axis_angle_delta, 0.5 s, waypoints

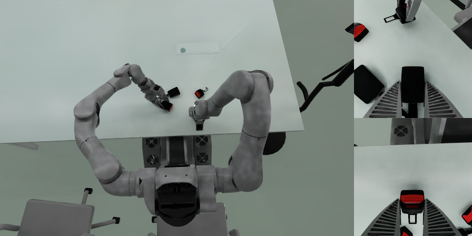R 391 -125 51, 26 0 -97, 2 100 0, 49. L 470 64 25, -24 -44 -86, -88 48 0, 48. Camera -6 -11 1284, 29 0 -96, -3 -100 -1

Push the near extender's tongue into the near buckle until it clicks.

right position: 1.3 5.7 -0.3; rotation: 0.00 0.00 1.00 48.0; gripper: 0.5
left position: 0.0 0.0 0.0; rotation: 0.80 -0.11 -0.60 0.1; gripper: 0.5
